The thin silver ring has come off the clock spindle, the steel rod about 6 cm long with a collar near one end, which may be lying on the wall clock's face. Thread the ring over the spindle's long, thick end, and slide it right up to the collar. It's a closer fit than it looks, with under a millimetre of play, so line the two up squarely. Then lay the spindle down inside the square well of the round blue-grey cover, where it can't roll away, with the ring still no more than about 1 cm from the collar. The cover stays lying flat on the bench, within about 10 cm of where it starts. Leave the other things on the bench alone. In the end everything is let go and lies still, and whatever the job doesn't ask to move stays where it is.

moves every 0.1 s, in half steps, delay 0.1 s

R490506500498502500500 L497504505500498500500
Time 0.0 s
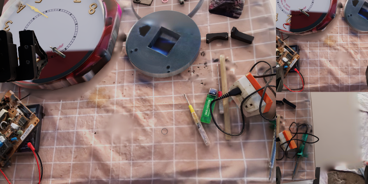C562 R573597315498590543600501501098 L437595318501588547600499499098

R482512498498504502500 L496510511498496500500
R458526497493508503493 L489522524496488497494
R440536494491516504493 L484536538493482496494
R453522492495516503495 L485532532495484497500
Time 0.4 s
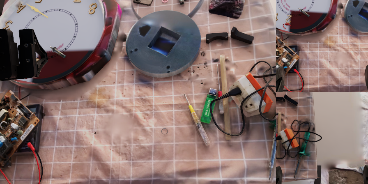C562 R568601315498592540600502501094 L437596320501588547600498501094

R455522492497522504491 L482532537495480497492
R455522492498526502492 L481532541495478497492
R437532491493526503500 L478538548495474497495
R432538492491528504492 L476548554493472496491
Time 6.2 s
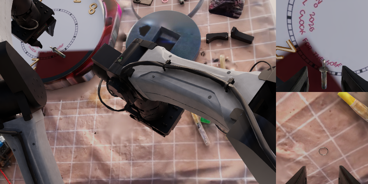C562 R486659309499600500582500442038 L411654374489599508561501579037

R498530500 L503520496500500500485
R498542498 L504528493500498500489
R498542498 L500516498504498501494
R498540498 L499496506510498502500
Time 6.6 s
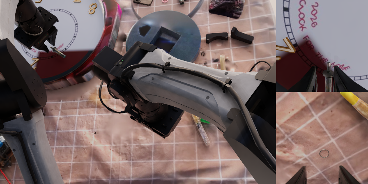C562 R486662309500600499582500442038 L412662372490599502561504579022

R498532502 L495482513514500503500
R500530502 L498478512512500502500
R500524500 L498476510510500502500
R502526500 L498482510510500502500
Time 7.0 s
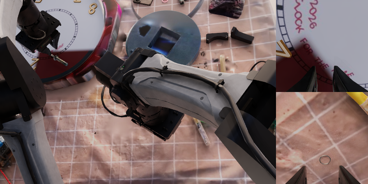C562 R485665309499600500582501442038 L412663372490599504561503579022

R502528500 L496488507508500502500
R502526498 L499490506508500502500
R502526498 L500492502
R502522498 L500494502
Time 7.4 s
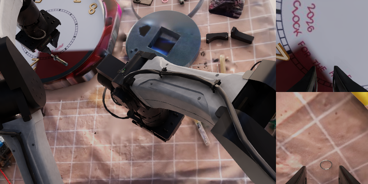C562 R485667309499600500582501442038 L412663373489599506561502579022

R502518498 L500494502
R505516497 L500494502
R505514497 L500494502
R505514497 L500494502
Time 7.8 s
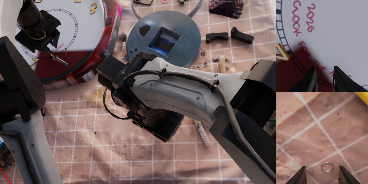C562 R485668309499600500582501442038 L412663373489599506561502579022

R502512498 L500494502
R502508500 L500494502
R502506500 L500494502
R500506500 L500494502
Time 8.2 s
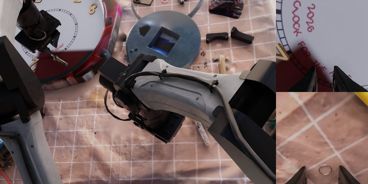C562 R485669309499600500582501442038 L412663373489599507561501579022

R500506500 L500494502
R502506500 L500494500
R502506500 L500494500
R500506500 L500494500
R500506500 L500494500
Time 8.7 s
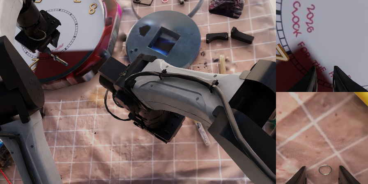C562 R485669309499600500582501442038 L412663373489599507561501579022

R502506500 L500494500
R502506500 L500496500
R500506500 L499490494500498500500
R500504500 L495486487500496500500
R500504500 L496484479500494500500
R500504500 L497482477500492500500
R502506500 L495484483502492500500
R502506500 L497488487502494500500
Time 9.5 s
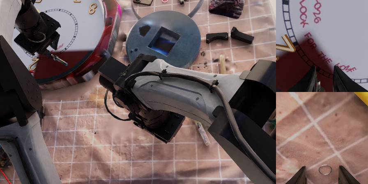C562 R485669309499600500582501442038 L412662370489599506560502580022

R500506500 L501496488
R502506500 L503500486
R500506500 L502500488
R500506500 L503498495
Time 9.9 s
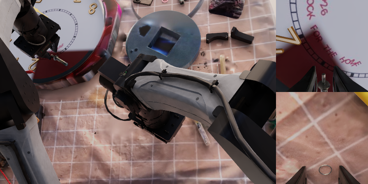C562 R485669309499600500582501442038 L413661367489599505559502581022

R500504500 L504498499
R502506500 L504498501
R502506500
R502506500 L500496502
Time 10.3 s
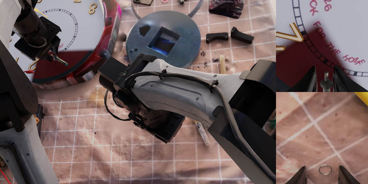C562 R485669309499600500582501442038 L413662367489599506559501581022

R500506500 L500496500
R500506500 L500496500
R502506500
R502506500
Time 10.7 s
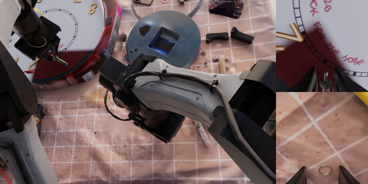C562 R485669309499600500582501442038 L413662367489599507558501582022

R500506500
R502506500
R502506500
R500506500
R500506500
R500506500
R502506500 L502500500
R502504500 L504502501
R502504500498500498462 L504502501502500500478
R500506500498500498462 L504502499500500500478
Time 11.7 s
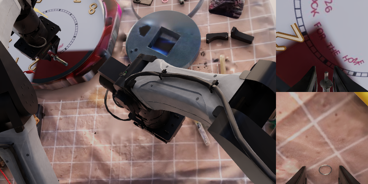C562 R485669309498600500582501442017 L413661367489599507558501582007

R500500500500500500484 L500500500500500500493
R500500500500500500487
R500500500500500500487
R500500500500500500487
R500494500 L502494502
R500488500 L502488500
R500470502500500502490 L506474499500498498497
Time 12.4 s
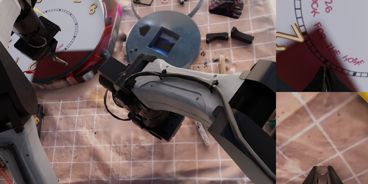C562 R485669309498600500582502442013 L413661367489599507557501582003

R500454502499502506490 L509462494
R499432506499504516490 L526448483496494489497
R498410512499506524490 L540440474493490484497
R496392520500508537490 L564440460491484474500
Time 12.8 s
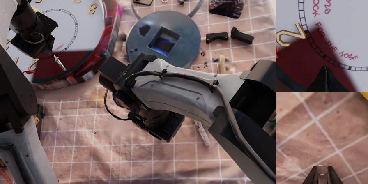C562 R485667309495600498581503441013 L414655367490599507555500583000

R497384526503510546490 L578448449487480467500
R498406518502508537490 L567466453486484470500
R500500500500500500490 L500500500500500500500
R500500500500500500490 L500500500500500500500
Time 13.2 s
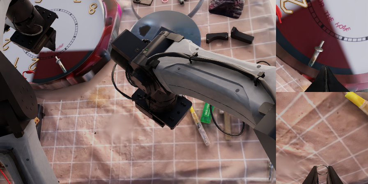C562 R486657313480598499575515436013 L421648362498600504549497587000

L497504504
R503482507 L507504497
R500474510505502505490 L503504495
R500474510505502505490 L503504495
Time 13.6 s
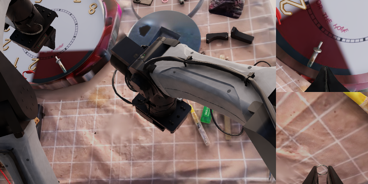C562 R486661311483599497577511437013 L420648363497600506550496587000

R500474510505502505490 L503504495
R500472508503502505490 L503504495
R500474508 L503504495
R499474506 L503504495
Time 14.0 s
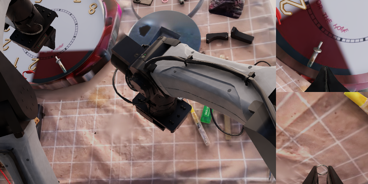C562 R486661311483598497576511436013 L420648363497600506550497587000

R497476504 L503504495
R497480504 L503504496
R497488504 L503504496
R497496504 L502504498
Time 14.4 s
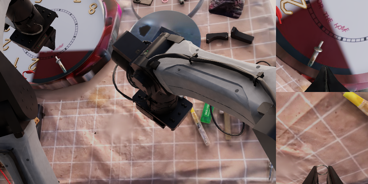C562 R486658312481598498576513436013 L420648363497600505550497587000

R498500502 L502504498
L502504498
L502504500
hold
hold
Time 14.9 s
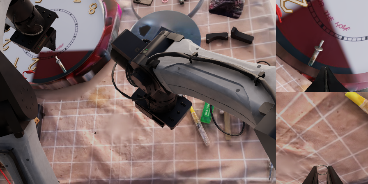C562 R486657312481598498576514436013 L420648363498600505550497587000

hold
L497506504498508500514
L494512507498516500506
L489520512496532499507
L486530518494542499500
L482542519492550498509
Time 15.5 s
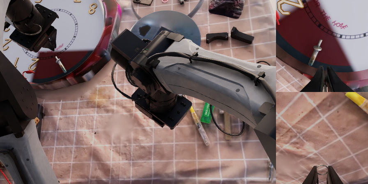C562 R486657312481598498576514436014 L421648364498600506559497580009

L476552515488552499505
L477552512488552499507
L477548512490550500505
L485548505492538498500
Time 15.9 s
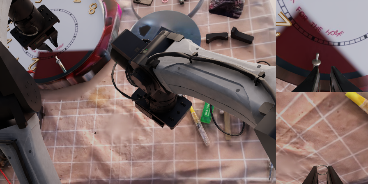C562 R486657312481598498576514436014 L419653366499600502577499564018

L489548502492524498500
L492542500494514499500
L492544500496506499500
L494548501
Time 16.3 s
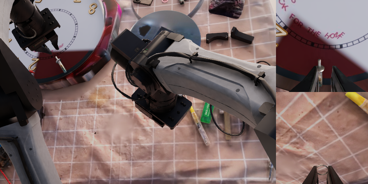C562 R486657312481598498576514436014 L418656366500600500583500556018

L494548501
L496536501500500500495
L496530499500500500495
L498520500502500500494
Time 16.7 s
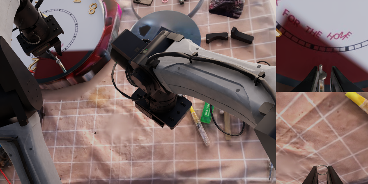C562 R486657312481598498576514436014 L419662364501600497583501555014

L498508502
L497500505
L496496507
L496496507
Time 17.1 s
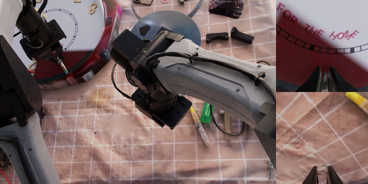C562 R486657312481598498576514436014 L419663364501600497583501555011

L497496505
L497496505
L497496505
L497496505
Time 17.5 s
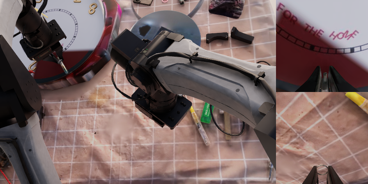C562 R486658312481598498576514436014 L419663364501600497583501555011

L497496505
L498496502
L498496500
L498496500
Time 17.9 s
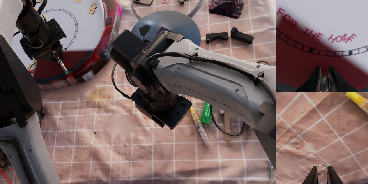C562 R486658312481598498576514436014 L419663364500600499583500555011

L498496500
L498496498
L498496500
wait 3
L500498498
L501498496
L503498495
L506498493
L506502491
L506508491
L506510493
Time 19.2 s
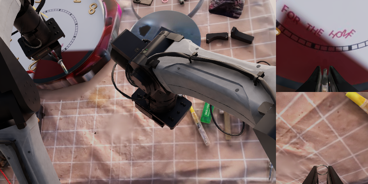C562 R486658312481598498576514436014 L419661363500600499583500555011

L505510497
L504508501
L504508503
L504508501
